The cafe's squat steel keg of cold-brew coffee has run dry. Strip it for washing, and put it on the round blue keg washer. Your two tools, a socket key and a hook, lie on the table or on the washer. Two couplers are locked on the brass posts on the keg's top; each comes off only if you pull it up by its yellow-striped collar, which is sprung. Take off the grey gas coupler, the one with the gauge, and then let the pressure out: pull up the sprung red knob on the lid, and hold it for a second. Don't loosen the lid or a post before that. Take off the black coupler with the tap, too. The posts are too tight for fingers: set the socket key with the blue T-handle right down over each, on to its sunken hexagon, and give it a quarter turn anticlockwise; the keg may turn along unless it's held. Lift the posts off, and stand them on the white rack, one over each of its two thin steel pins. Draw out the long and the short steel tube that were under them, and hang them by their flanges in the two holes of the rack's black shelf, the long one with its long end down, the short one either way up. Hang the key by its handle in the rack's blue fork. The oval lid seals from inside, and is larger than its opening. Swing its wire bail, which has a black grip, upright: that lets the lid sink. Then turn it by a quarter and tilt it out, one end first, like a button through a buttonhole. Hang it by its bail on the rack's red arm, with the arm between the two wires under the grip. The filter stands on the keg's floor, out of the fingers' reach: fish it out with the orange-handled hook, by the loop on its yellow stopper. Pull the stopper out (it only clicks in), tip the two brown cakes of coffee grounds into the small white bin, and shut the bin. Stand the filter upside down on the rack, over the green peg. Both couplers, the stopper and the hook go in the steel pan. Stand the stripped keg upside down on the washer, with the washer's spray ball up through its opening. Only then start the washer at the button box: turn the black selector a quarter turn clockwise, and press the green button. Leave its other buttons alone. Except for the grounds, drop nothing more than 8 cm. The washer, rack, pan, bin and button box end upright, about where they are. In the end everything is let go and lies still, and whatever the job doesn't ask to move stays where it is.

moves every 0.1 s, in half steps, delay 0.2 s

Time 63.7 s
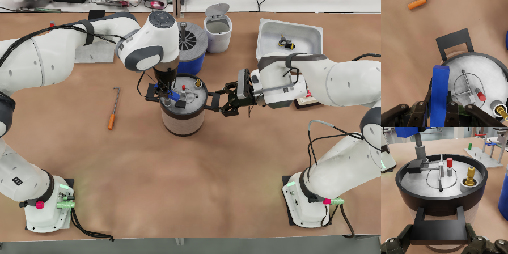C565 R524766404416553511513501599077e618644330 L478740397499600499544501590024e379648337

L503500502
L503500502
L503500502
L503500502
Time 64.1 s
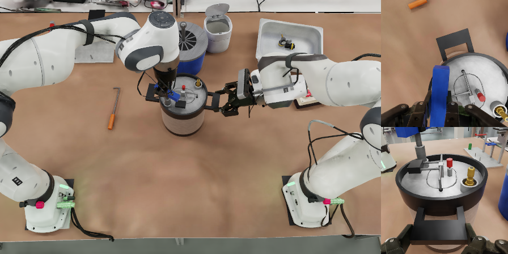C565 R524766404416553511513501599077e618644330 L478740397499600499543501590024e379648337

L503500502
L503500502501510498490
L503500502501520498490
L503500502500522500490
L502500501500518500490
L502468501500510500490
L502438501
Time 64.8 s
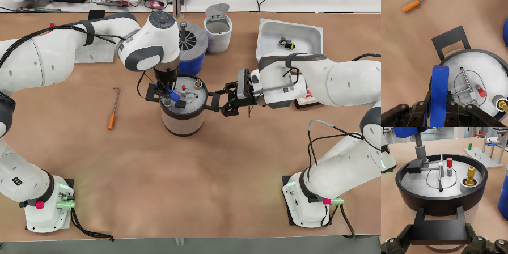C565 R524766404416553511513501599077e618644330 L479740397500600500555501584023e378647337

L488416505
L471424507497500501490
L429466524497492501490
L394496542497486501490
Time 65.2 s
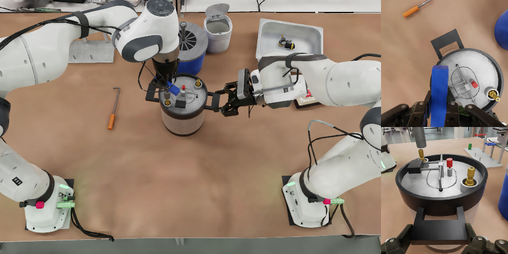C565 R524766404416553511513501599077e618644330 L477726398500600500555499584023e376646334

L370514549498484499490
L377508548499484497490
L382504551500484500490
L385502557498484499490
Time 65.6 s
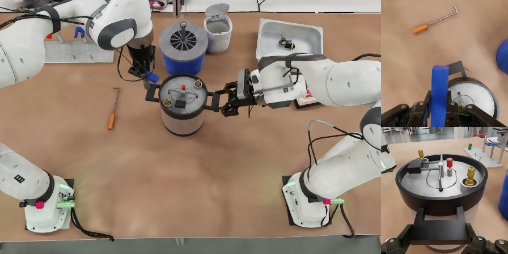C565 R524766404416553511513501599077e618644330 L450725411501600500541500591023e367644328

L388500566498484499490
L389498568498484499490
L394498571500486500490
L396502575500486500490
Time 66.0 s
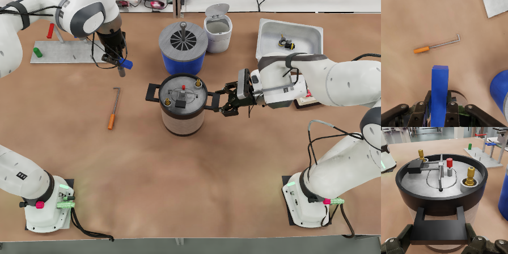C565 R524766404416553511513501599077e618644330 L426725426502600500528499596023e363643326

L401508582500484500490
L405512589498484499490
L410520592498486499490
L413524591498486499490
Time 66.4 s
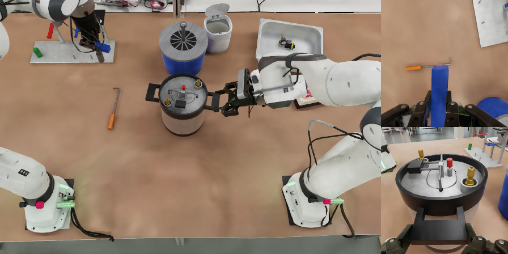C565 R524766404416553511513501599077e618644330 L405727444502600501515499599023e362644334

L421544589499486502490
L428558588499488502490
L438578582498490499490
L444588576498490499490
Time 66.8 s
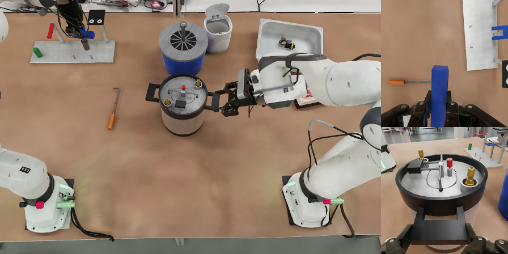C565 R524766404416553511513501599077e618644330 L390735461502600501504499600023e362648346

L452596569499492497490
L458598571501492498490
L457598568498492499490
L456596567498492499490
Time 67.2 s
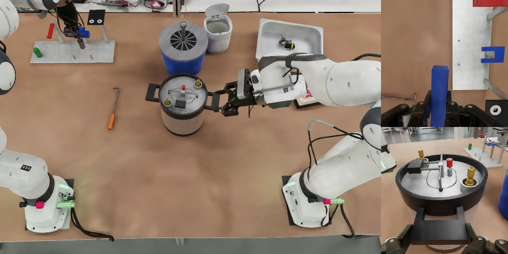C565 R524766404416553511513501599077e618644330 L378756477502600502496498600023e363656363

L464582560498494499490
L467570550501494498490
L478550536
L482540529498498499490
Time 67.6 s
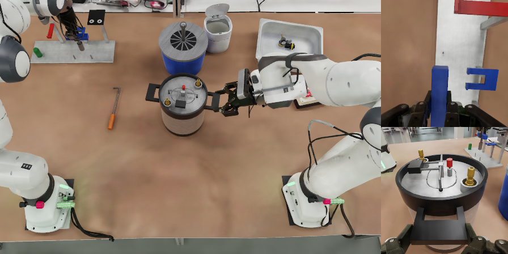C565 R524766404416553511513501599077e618644330 L369776491502600502489498599023e362667377

L492518514
L499504502
L502494492
L500496491
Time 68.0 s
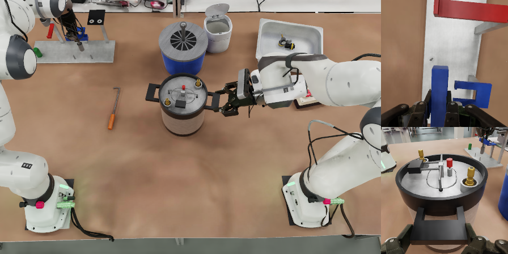C565 R524766404416553511513501599077e618644330 L367780495502600502488498599023e362672382

L501500494
L501500494
hold
hold
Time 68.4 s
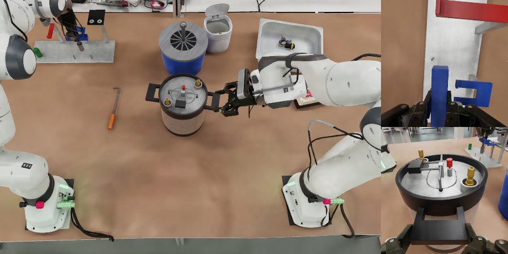C565 R524766404416553511513501599077e618644330 L368780494502600501488499599023e362671381

hold
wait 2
L497504517
L495508534
L495508550
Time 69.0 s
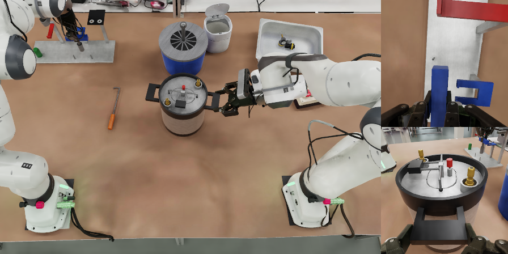C565 R524766404416553511513501599077e618644330 L367780495502600501488499599023e362674383

L497506551
L500500546
L498502540
L499514522
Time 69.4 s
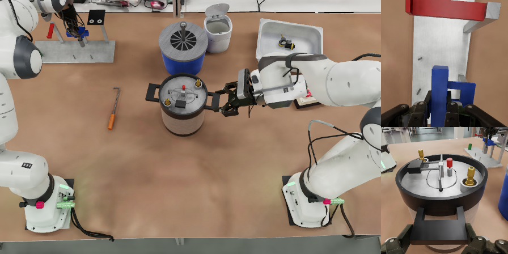C565 R524766404416553511513501599077e618644330 L367781504502600501488499599023e362680388

L500522509
L500516500
L501504503
L501504503500500500514
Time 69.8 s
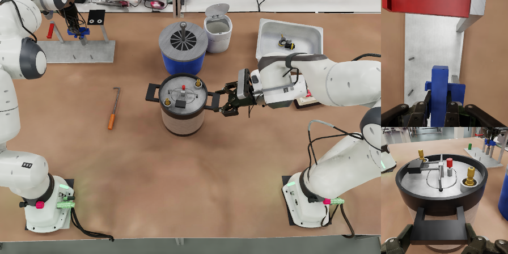C565 R524766404416553511513501599077e618644330 L367783506503600501488500599023e362685391

L501504503500500500509
L501504503500500500509
L500504500
L500504500
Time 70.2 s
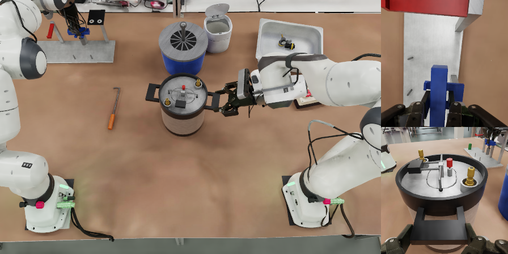C565 R524766404416553511513501599077e618644330 L367783507503600501488499599032e362685391

L500504500
L500504500
L500504500
hold
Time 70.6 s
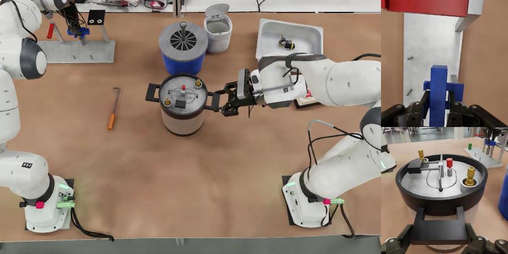C565 R524766404416553511513501599077e618644330 L367784507503600501488499599032e362685391

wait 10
L498472499
L498442499
L504410489502504501500
L508404477502506501500
L527412448505520503500
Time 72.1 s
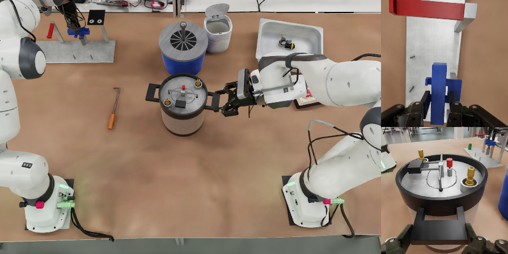C565 R524766404416553511513501599077e618644330 L367773506503600501490499599032e362680388

L539414430507534504500
L550412415510538503500
L547412416510538503500
L543418419511538504500
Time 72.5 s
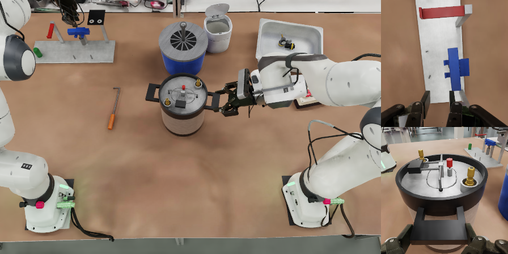C565 R524766404416553511513501599077e618644330 L375754494502600505511495599032e363665374

L546418418511536504500
L552422415510538503500
L556428412509538505500
L562444409510546506500
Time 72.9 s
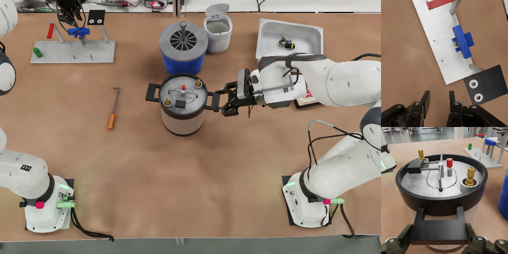C565 R524766404416553511513501599077e618644330 L386736476502599511540489591032e363651353

L570454404513554505500
L573468403514554503500
L574478404514554503500
L584488407514556503500
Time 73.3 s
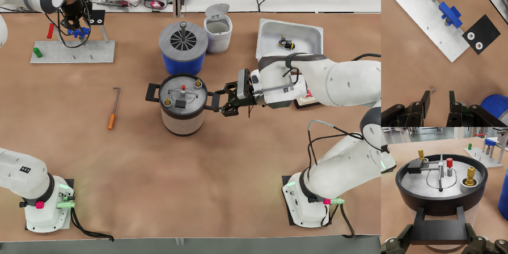C565 R524766404416553511513501599077e618644330 L401726457503598519572485568032e361644333

L586492408514556503500
L586498411511556504500
L589500415511556504500
L592506421514556503500
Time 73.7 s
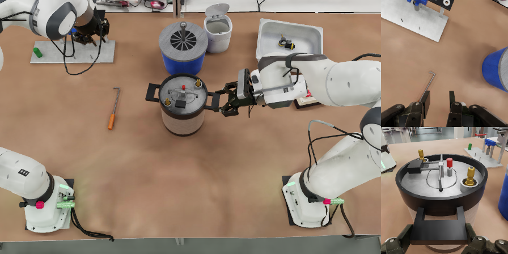C565 R524766404416553511513501599077e618644330 L419724437509596525594483530032e358643316

L594510422514556503500
L594518426512556502500
L598520431512558502500
L600530437514556503500
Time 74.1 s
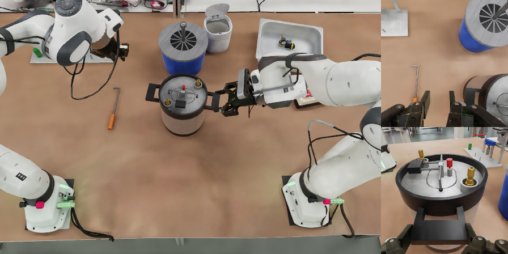C565 R524766404416553511513501599077e618644330 L440726420517595528598487485032e356644310

L601538438511556504500
L601544446511554504500
L596544455511550501500
L583538462511544501500
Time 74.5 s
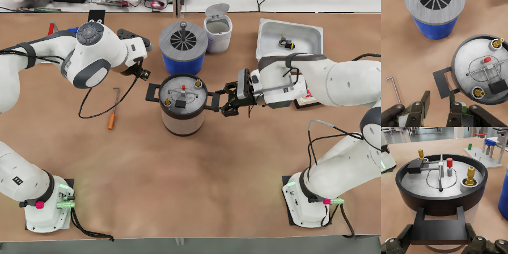C565 R524766404416553511513501599077e618644330 L461734407526593527583493444032e357643312

L570534466508538502500
L552522476508528502500
L541516484506520501500
L520506493504510500500
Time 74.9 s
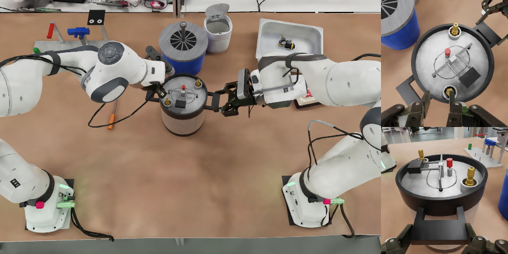C565 R524766404416553511513501599077e618644330 L476742399531592524563499422032e363643318

L507498499
L500494504
L499496502
hold
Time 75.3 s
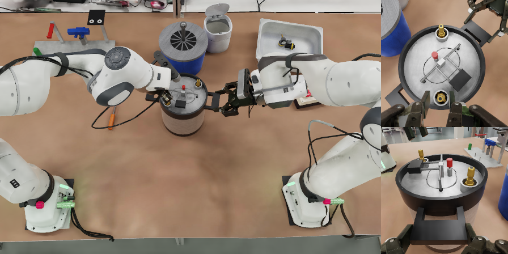C565 R524766404416553511513501599077e618644330 L479743398532592524560500420032e365643320

hold
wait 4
L500516500
L500532500
L502544501
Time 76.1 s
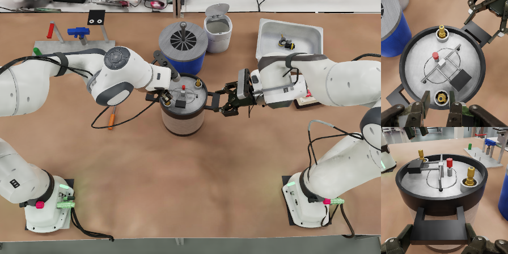C565 R524766404416553511513501599077e618644330 L479743398532592524560500420032e365643321

L504542500
L503534499
L503528499
L502514501
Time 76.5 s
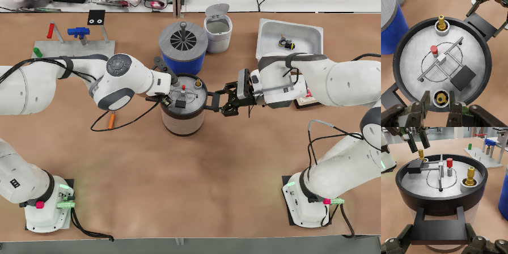C565 R524766404416553511513501599077e618644330 L479752398532592524560500420032e367644323

L503504502
L503498499500500500468
L503498499500500500468
L501500498500500500472
